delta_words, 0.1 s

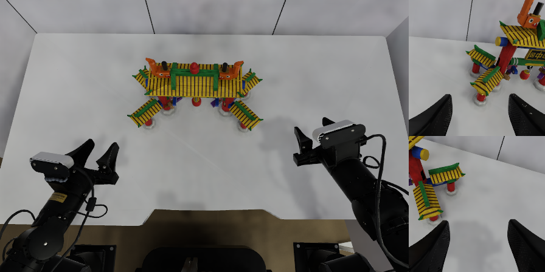R 242 550 187, -19 54 82, 95 -12 29, 58. L -227 567 148, 25 38 89, 96 -21 -18, 57. Camera 750, 0 96 29, 100 0 0

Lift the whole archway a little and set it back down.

R right 53 up 21 near 36 tipnear 8 cw 9 tipleft 2 open 1 L left 40 up 29 near 21 tipnear 4 ccw 2 tipleft 7 open 3
